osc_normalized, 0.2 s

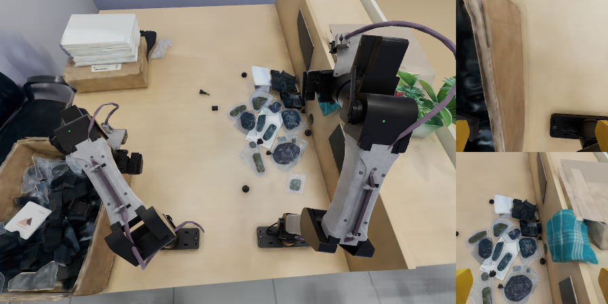R 280 -243 474, 83 -12 -54, -6 -99 14, 94. L 172 326 231, 13 10 -99, 0 -100 -10, 93. Camera -122 12 881, 47 -2 -88, -2 -100 1

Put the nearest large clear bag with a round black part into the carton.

[0.000, 0.000, 0.000, 0.000, 0.000, 0.000, -1.00, 0.171, -0.292, -0.028, -0.010, -0.015, -0.322, -0.99]
